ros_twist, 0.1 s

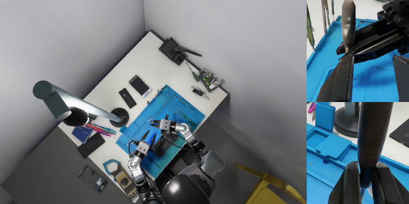R 297 -104 92, 80 51 -33, 54 -84 1, 8. L 258 -61 130, 21 -95 -22, -97 -22 2, 31. Camera 245 -55 1079, 13 -14 -98, -72 -69 0

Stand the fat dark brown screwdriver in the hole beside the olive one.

right_twist: {linear: {x: 0.099, y: -0.041, z: 0.001}, angular: {x: 0.09, y: -0.08, z: -0.36}}
right_gripper: {position: 0.000}
left_twist: {linear: {x: 0.000, y: 0.000, z: 0.000}, angular: {x: 0.00, y: 0.00, z: 0.00}}
left_gripper: {position: 0.032}
